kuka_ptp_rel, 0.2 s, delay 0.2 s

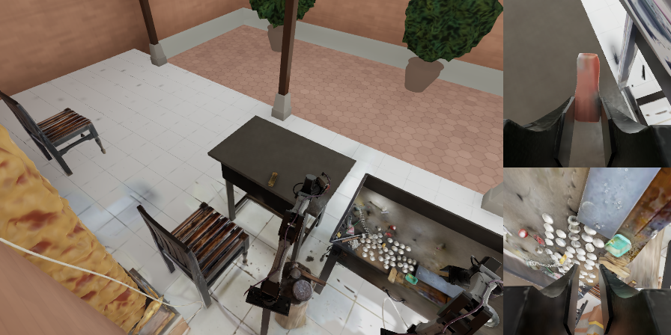R joints -35 88 70 -51 -15 59, 312 -438 138, 43 2 -90, -90 2 -43, 21. L joints -7 140 117 3 27 18, 662 164 124, 77 -55 -32, -61 -78 -13, 27. Camera -433 259 1379, 66 21 -72, 30 -95 0

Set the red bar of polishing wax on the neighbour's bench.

R: PTP_REL {A1 -4.17, A2 1.16, A3 0.47, A4 -0.10, A5 -1.02, A6 -3.98}
R: GRIP(21.0)
L: PTP_REL {A1 1.17, A2 2.74, A3 3.14, A4 0.02, A5 -1.06, A6 -2.06}
L: GRIP(0.0)
